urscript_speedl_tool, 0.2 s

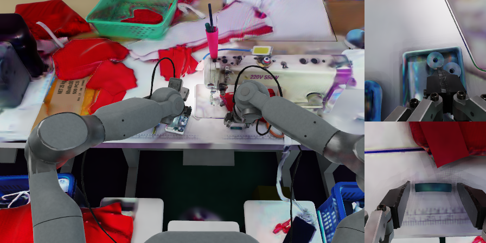R 183 978 636, 2 97 26, 100 0 -8, 58. L -16 977 701, 14 87 48, 96 0 -29, 0. Camera 990, -2 83 56, 100 2 0

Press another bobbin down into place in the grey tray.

speedl(in_tool([0.000, 0.000, 0.000, 0.00, 0.00, 0.00]), a=5) # right
rq_move(107) # right
speedl(in_tool([-0.003, 0.010, -0.002, 0.00, 0.00, 0.00]), a=5) # left
rq_move(255) # left
